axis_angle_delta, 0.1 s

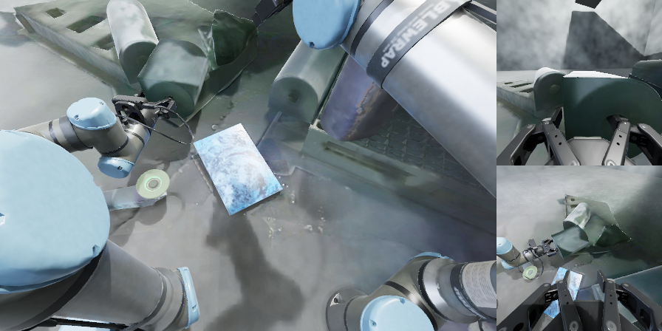R 581 -51 489, 44 49 -75, 74 -67 0, 58. L 651 278 211, 98 -14 -11, -14 -99 0, 87. Camera 72 2 745, 49 -3 -87, -2 -100 2

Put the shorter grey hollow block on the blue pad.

right position: 0.0 0.0 0.0; rotation: 0.33 0.35 -0.88 0.1
left position: 0.0 0.1 0.0; rotation: 0.04 -0.05 -1.00 0.5; gripper: 8.7
